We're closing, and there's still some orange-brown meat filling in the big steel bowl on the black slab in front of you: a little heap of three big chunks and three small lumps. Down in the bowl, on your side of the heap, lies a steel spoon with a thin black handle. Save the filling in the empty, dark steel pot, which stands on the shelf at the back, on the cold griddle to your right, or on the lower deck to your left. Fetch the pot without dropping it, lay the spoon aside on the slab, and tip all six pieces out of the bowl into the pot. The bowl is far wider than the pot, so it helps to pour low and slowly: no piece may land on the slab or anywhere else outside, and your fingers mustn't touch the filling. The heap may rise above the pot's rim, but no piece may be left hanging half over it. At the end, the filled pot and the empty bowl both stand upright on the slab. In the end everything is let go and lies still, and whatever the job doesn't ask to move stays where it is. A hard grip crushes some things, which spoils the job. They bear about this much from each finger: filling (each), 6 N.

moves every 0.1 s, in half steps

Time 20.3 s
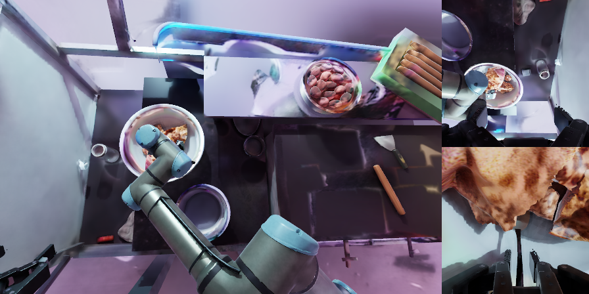C577 R477736287524597493529500596026 L418616225501588547400501501087

R500506500
R500502500500500500474
R500500500500500500474
R500500500500500500475
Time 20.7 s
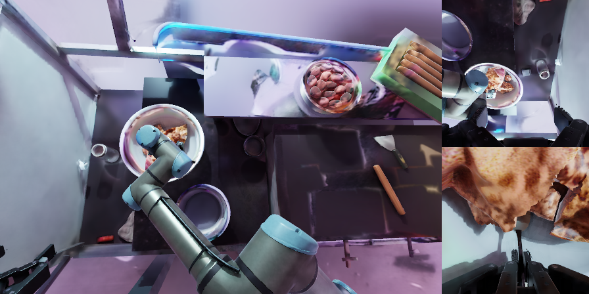C577 R477736287524597493529500596009 L418616225501588547400501501087

R500500500500500500491
R500500500500500500492
R500500500500500500492
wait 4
R504492499499500492492
R508486499496500486492
R510478499496500482492
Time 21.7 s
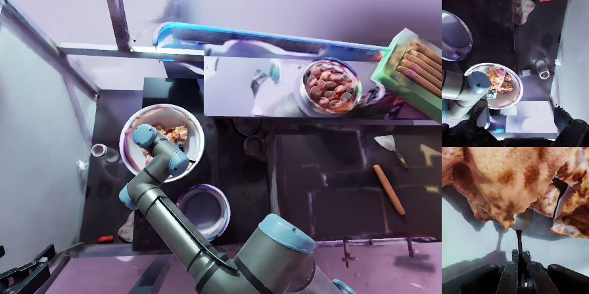C577 R478735287530595491529500596008 L418616225501588547400501501087

R512478498493500481492
R512476500493500481492
R512476500493500479492
R512474500495500480492
